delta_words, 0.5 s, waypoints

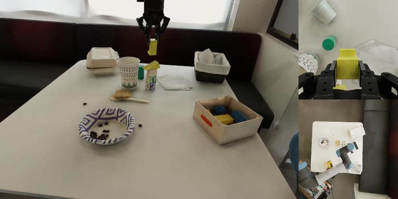R 20 179 760, 1 100 -1, 94 0 33, 27. Camera 355, 2 52 85, 100 -3 0

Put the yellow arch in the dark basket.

R right 201 up 10 away 36 ccw 35 close 27
